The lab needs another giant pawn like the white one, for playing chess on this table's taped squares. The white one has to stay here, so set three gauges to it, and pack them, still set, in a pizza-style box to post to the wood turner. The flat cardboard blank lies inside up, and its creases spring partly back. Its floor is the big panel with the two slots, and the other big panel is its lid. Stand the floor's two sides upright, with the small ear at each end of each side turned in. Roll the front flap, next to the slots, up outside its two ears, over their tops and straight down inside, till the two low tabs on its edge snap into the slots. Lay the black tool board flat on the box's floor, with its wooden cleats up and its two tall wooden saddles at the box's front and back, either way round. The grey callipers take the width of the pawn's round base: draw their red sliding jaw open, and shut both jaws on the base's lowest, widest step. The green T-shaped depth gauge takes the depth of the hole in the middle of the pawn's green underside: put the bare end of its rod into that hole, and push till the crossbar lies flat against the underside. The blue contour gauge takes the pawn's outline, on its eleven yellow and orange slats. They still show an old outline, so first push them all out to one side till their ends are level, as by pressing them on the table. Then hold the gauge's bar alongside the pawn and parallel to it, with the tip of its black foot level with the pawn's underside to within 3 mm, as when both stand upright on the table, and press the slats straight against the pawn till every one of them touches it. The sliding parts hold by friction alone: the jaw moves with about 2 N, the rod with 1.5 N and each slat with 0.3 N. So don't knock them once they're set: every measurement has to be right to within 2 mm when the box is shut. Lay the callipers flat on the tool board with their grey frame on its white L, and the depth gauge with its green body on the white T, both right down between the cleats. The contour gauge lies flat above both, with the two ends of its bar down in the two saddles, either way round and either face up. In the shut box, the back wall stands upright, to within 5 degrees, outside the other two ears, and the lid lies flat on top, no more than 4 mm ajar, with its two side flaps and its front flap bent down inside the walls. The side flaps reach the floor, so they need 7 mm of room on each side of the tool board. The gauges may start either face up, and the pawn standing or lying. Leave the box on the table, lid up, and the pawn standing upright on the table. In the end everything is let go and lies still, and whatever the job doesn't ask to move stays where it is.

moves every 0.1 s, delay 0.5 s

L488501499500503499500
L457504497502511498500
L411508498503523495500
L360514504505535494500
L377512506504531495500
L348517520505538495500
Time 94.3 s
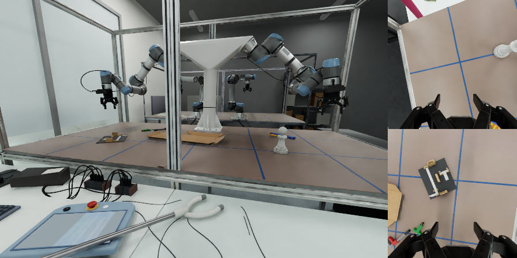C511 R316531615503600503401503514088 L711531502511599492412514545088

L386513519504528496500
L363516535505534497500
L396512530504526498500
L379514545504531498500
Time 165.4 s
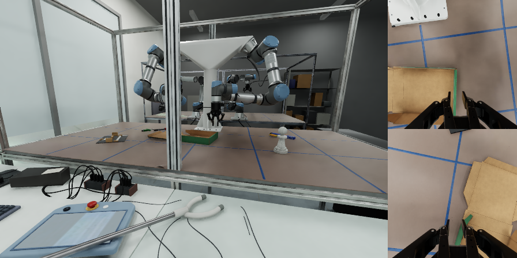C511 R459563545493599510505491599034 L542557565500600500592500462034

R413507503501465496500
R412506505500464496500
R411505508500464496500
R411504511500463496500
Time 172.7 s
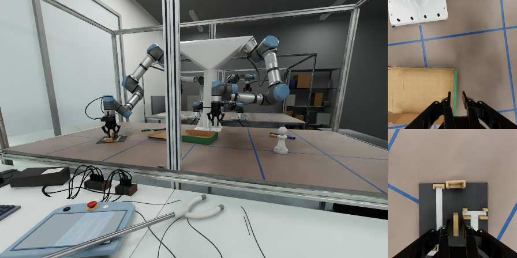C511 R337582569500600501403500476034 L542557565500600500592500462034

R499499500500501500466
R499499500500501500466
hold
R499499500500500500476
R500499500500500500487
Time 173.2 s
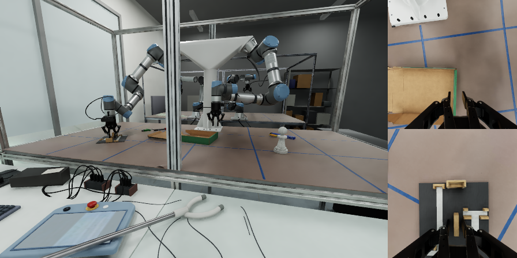C511 R338583569500600501403500476034 L542557565500600500592500462034

R500499500500500500487
R500500500500500500487
hold
hold
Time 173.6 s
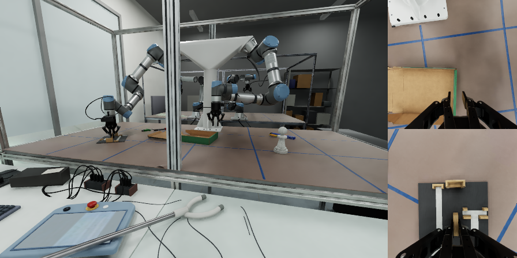C511 R338583569500600501403500477013 L542557565500600500592500462034

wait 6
R500494500
R500488500
R500474500
R499461500
R499451501
R499445501
R500456501
R500469501
R500482501
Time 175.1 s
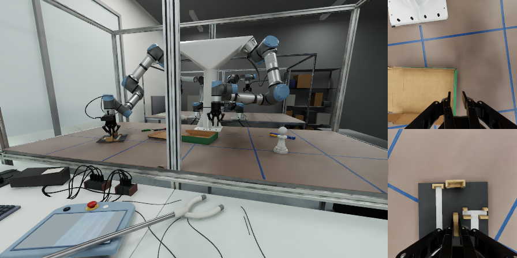C511 R338580569500600501403500477013 L542557565500600500592500462034

R500490501
R500495501
R500498500
R500500500
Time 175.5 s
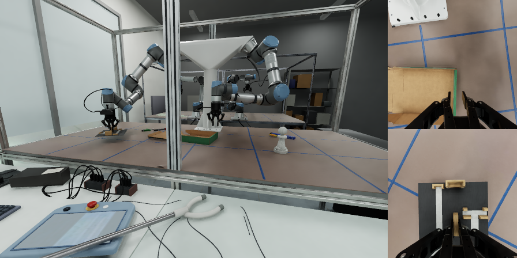C511 R338568569500600501403500477013 L542557565500600500592500462034

hold
hold
hold
L509502490498497499500
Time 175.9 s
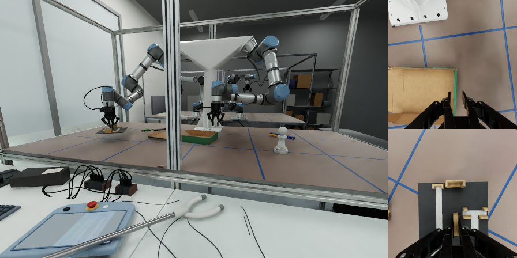C511 R338565569500600501403500477013 L542557565500600500592500462034

L534506464492490498500
L571508428482479497500
L614506392471468496500
L601503406475472497500
L577500430481479498500
L600492418476474498500
L632480402468467499500
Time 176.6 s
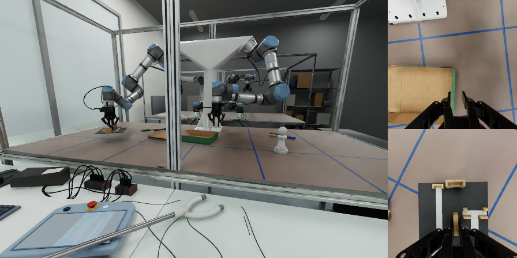C511 R337565569500600501403500477013 L545558563501600498594498465034

L616481416472471499500
L589483437478478500500
L605472435474475501500
L621462433470473502500
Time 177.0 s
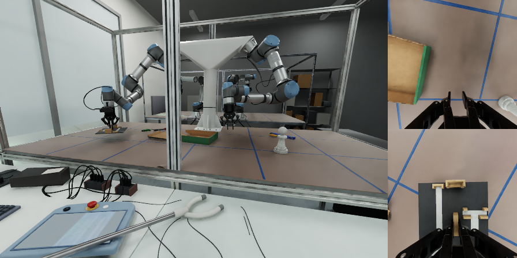C511 R337565569500600501403500477013 L568559541507597479599490488034

L603466445475477502500
L605461449474477502500
L584466462479482502500
L559474474485487502500
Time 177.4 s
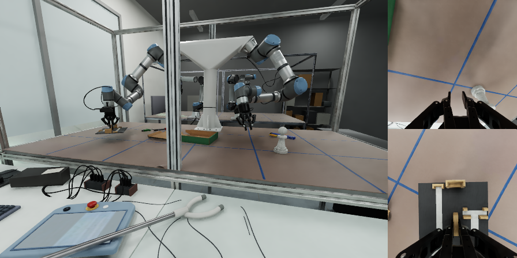C511 R338565569500600501403500477013 L595556522516591461598489513034

L537483484490492501500
L520490492494496501500
L509494496497498500500
L504497498
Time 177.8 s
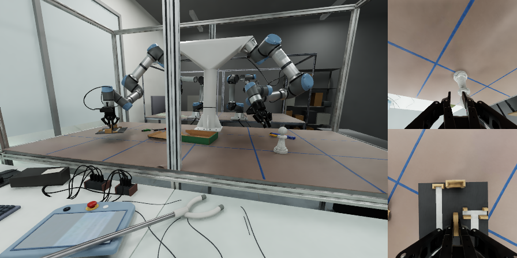C511 R338565569500600501403500477013 L621548508525580446594495535034

L502498499
hold
hold
hold
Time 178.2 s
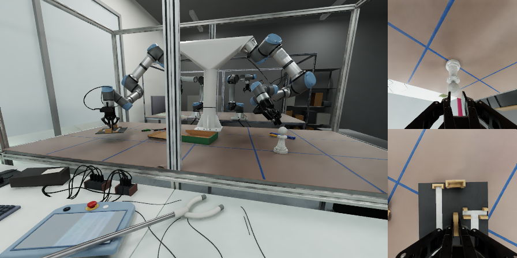C511 R338565569500600501403500477013 L632543503529575440590499543034

hold
hold
R519499491500495500490
R572497471501484502490
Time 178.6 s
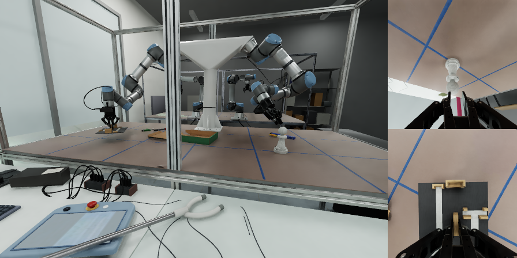C511 R338565569500600501403500477013 L633543503529574440590500543034

R648494453502468503490
R639495457502470503490
R612496469502476502490
R654492474502469502490
R621493484502476501490
R675486490502465501490
R639488496501472501490
R605491500501479500490
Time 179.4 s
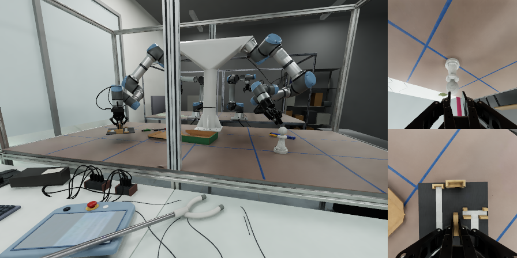C511 R362564560498600502409499459013 L633543503529574440590500543034

R620486509501476500490
R610486513501478499490
R590488512500482499490
R562491510500488499490
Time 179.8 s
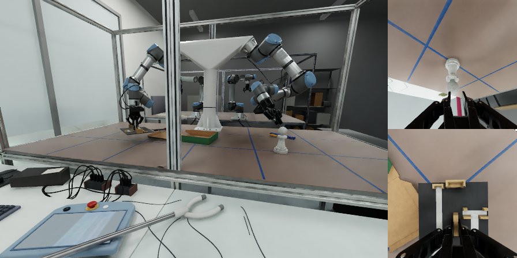C511 R394562556496600502421498439013 L633543503529574440590500543034

R535495506500493500490
R518498504500497500490
R510499502
R505500501
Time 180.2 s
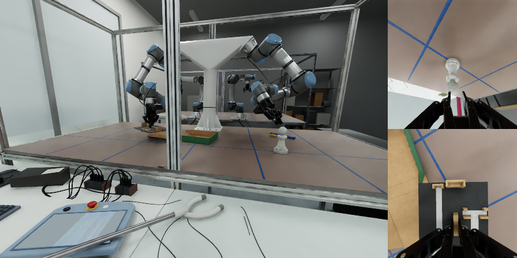C511 R422559557495600502434499425013 L633543503529574440590500543034

R503500501
hold
hold
hold
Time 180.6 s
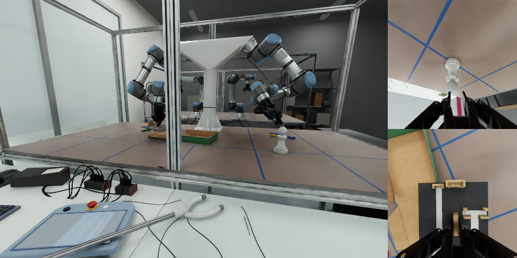C511 R434557559496600502440499420013 L633543503529574440590500543034

hold
R519504497500498500490
R570514494500493500490
R638523496500487499490
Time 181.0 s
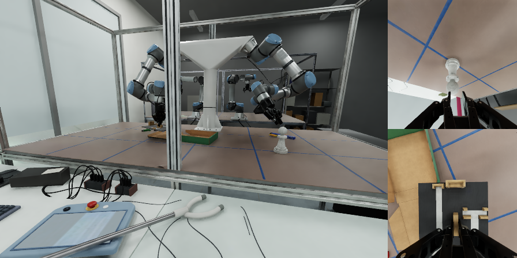C511 R435557559496600502440499420013 L633543503529574440590500543034

R629521498500488499490
R603516500500491499490
R634515510500489498490
R603511510500492498490
R637509519500489497490
R606506517500491498490
R600504519500492498490
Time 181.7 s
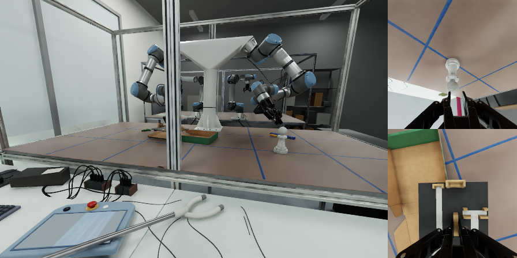C511 R458561558496600501447499415013 L633543503529574440590500543034

R568502514500495499490
R544501510500497499490
R524501505
R511501503
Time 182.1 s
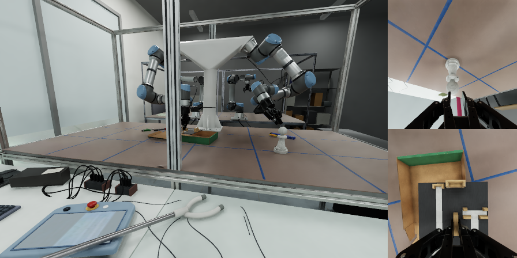C511 R486564561498600501454500411013 L633543503529574440590500543034

R505501501
R502501500
hold
hold
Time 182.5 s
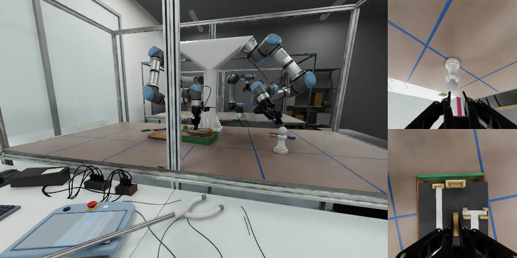C511 R505564565499600501458500409013 L633543503529574440590500543034

hold
hold
R499501500
R499502500
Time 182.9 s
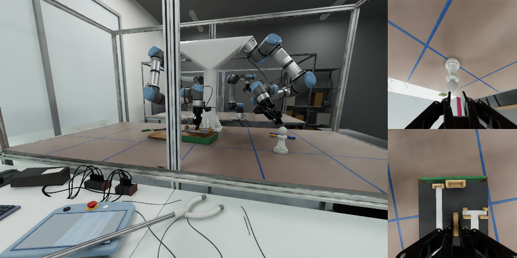C511 R507565566499600501459501409013 L633543503529574440590500543034

R500503500
R500504500
R500504500
R500504501
R500504501
R500504501
R500505501
R500505501
R499505501
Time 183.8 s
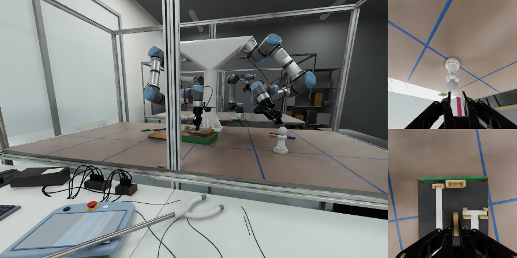C511 R507566566499600501459501409013 L633543503529574440590500543034

R499505500
R499505500
R499505501
R499505501
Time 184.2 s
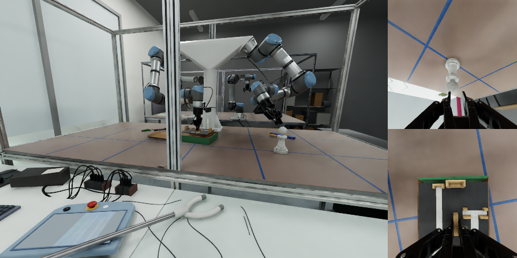C511 R507566566499600501459501409013 L633543503529574440590500543034

R500505501
R499505501
R499506501
R499505501
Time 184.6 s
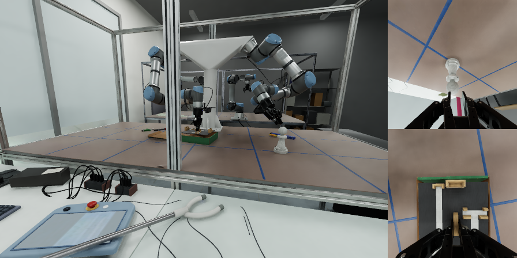C511 R508567565499600501459501409013 L633543503529574440590500543034

R499506501
R499506501
R499506501
R499505501
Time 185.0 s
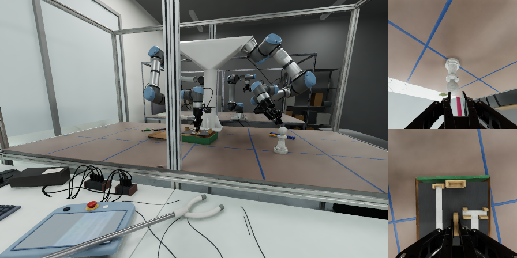C511 R508568566500600501459501409013 L633543503529574440590500543034

R499505501
R499505501
R499505501
R499505501
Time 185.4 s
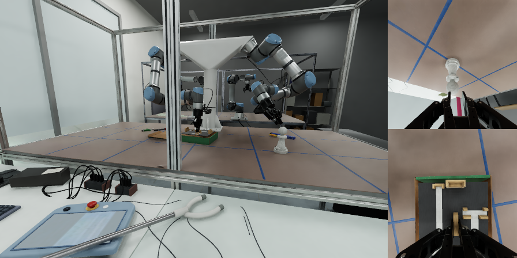C511 R508569566500600501459500409013 L633543503529574440590500543034

R499505501
R499505501
R499505501
R499505501
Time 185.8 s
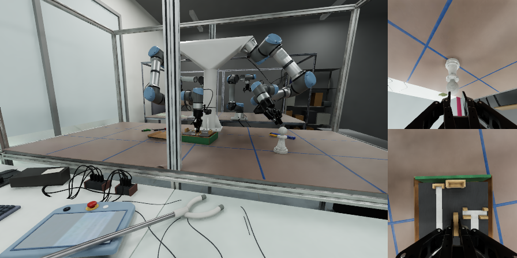C511 R508570566500600501459501409013 L633543503529574440590500543034

R499505501
R498505501
R498505501
R498506501
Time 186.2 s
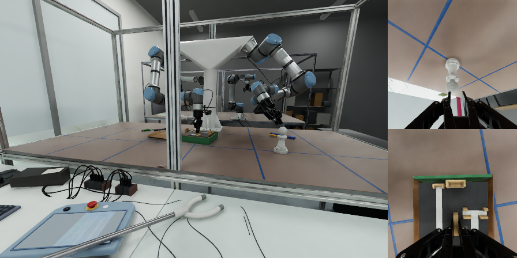C511 R508571566500600501459501409013 L633543503529574440590500543034

R498506501
R498506501
R498506501
R498506501
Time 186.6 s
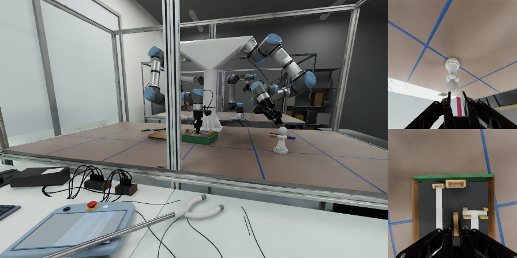C511 R508572566500600501459500409013 L633543503529574440590500543034

R498506501
R498506501
R498506501
R498506501
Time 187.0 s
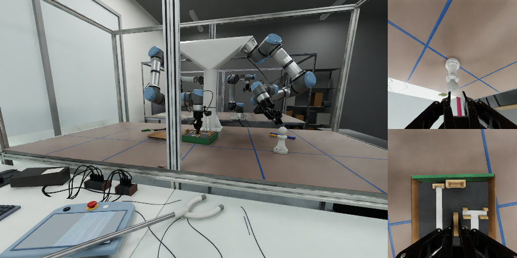C511 R508573566500600501459500409013 L633543503529574440590500543034

R498506501
R498506501
R498506501
R498506501
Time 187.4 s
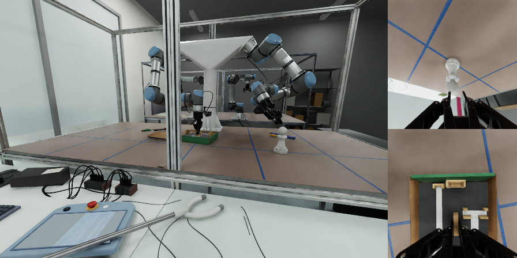C511 R508574565500600501459500409013 L633543503529574440590500543034

R498506501
R498506501
R499506501
R499506501
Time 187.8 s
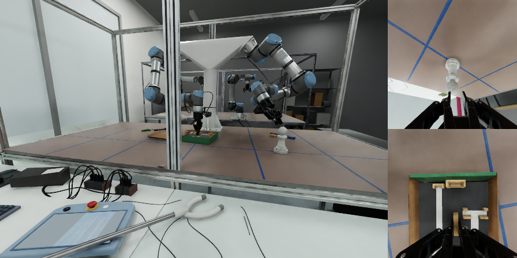C511 R508575565500600501459500409013 L633543503529574440590500543034

R499506501
R499505501
R499505501
R499505501
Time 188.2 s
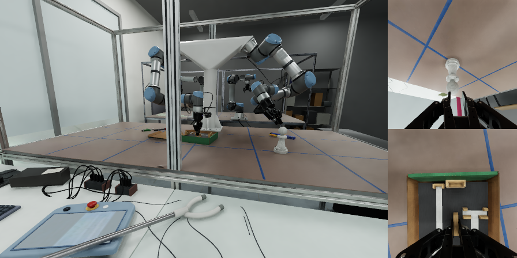C511 R508576565500600501459500409013 L633543503529574440590500543034

R499505501
R499505501
R499504501
R499503501
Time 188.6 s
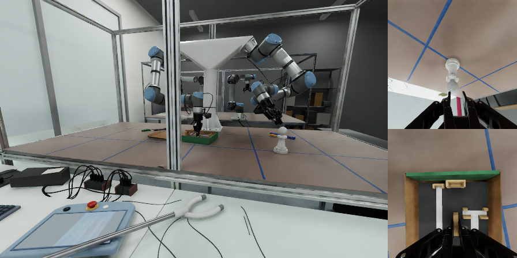C511 R508577565499600501459501409013 L633543503529574440590500543034

R499502501
R499502501
hold
hold
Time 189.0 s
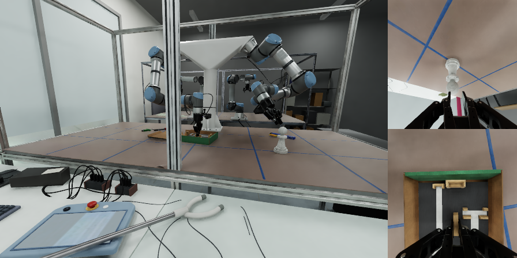C511 R508578566499600501459501409013 L633543503529574440590500543034

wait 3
R499502500
R500502500
R500503500
R500503500
R500503500
R500503500
R500503500
R500503500
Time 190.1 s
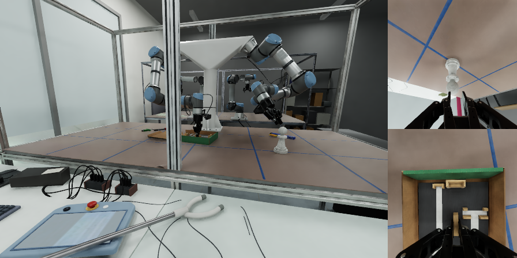C511 R507579566499600501459501409013 L633543503529574440590500543034

R501503500
R501503499
R501503499
R501503499
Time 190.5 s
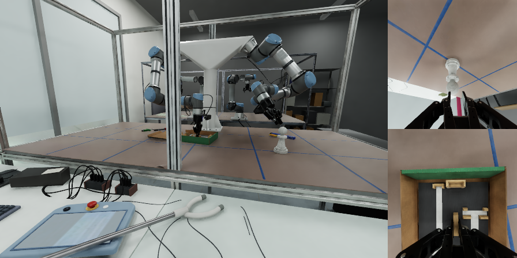C511 R507580566499600501459501409013 L633543503529574440590500543034

R501503499
R502503499
R502502499
R502501499
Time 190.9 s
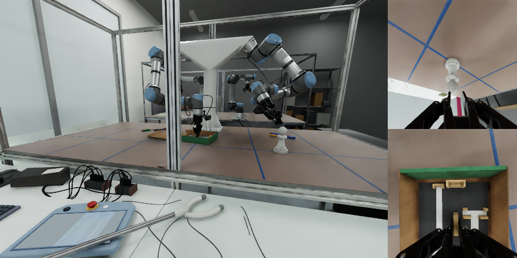C511 R507581566499600501459501409013 L633543503529574440590500543034

R502501499
R500500500
hold
R499499500
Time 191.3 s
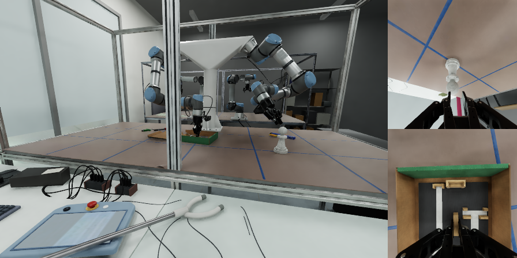C511 R507582566499600501459501409013 L633543503529574440590500543034

R499498501
hold
hold
hold
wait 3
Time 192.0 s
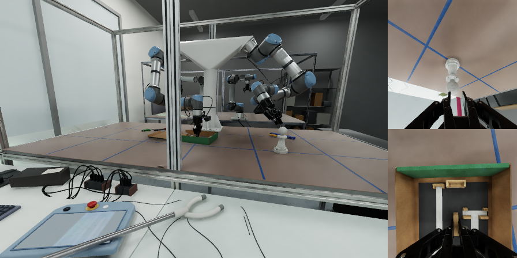C511 R507582566499600501459501409013 L633543503529574440590500543034

hold
hold
hold
R500500499500500500527
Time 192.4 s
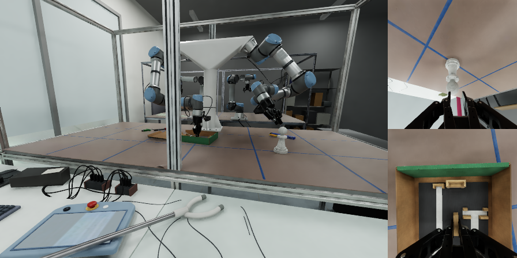C511 R507582566499600501459501409013 L633543503529574440590500543034

R500500499500500500527
R500500499500500500527
R500500499500500500527
R500500499500500500522
R500500499500500500506
hold
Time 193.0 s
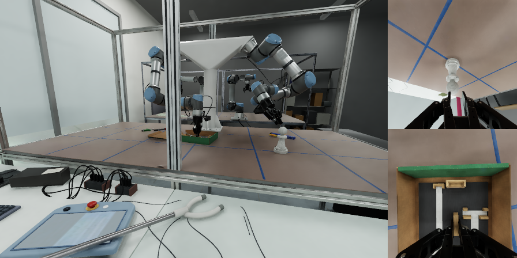C511 R507582566499600501459501409013 L633543503529574440590500543034

hold
hold
hold
hold
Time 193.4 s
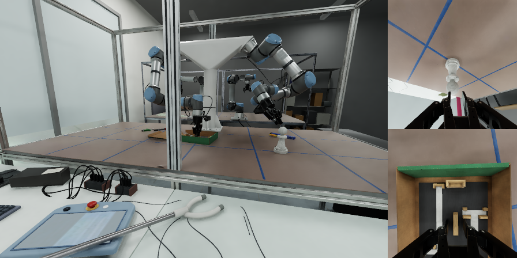C511 R507582566499600501459501409040 L633543503529574440590500543034

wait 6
R500483500
R500465500
R500448500
R499437500
R499450500
R499464500
R500479500
R500489500
R500494500
